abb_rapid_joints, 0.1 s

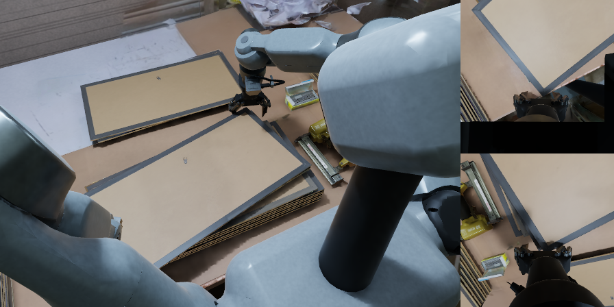R joints -130 -65 75 66 7 33 -61, 637 -213 61, 13 -10 -99, 34 94 -5, 89. L joints 83 71 -13 -134 -123 21 9, 242 315 63, -1 -1 -100, -48 -88 2, 89. Camera -95 219 911, 56 -28 -78, -44 -90 0
T_ROB_R: MoveAbsJ [-130.1,-65.2,75.0,66.0,6.7,33.4,-60.5], vmax, fine, tool0;
T_ROB_R: g_MoveTo 89.4;
T_ROB_L: MoveAbsJ [83.1,70.9,-13.1,-133.6,-122.7,21.0,8.8], vmax, fine, tool0;
T_ROB_L: g_MoveTo 89.4;

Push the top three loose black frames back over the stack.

T_ROB_R: MoveAbsJ [-129.2,-63.6,74.5,70.3,3.9,33.7,-59.9], vmax, fine, tool0;
T_ROB_L: MoveAbsJ [84.3,70.3,-13.2,-132.0,-119.8,20.3,9.6], vmax, fine, tool0;
